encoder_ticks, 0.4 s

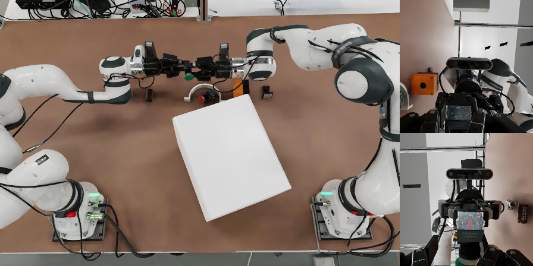R joints 19 45 19 -100 111 117 -64, 500 82 200, -2 100 2, 0 2 -100, 62. L joints 45 89 -75 -118 -32 159 40, 534 93 183, 2 -100 -1, 2 -1 100, 37. Camera -90 22 1040, 35 1 -94, -1 -100 -2
2265,2563,2265,910,3312,3377,1324,62,2565,3064,1199,703,1678,3861,2502,37

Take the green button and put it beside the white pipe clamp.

2231,2549,2267,881,3302,3369,1318,62,2578,3008,1212,684,1677,3859,2481,0
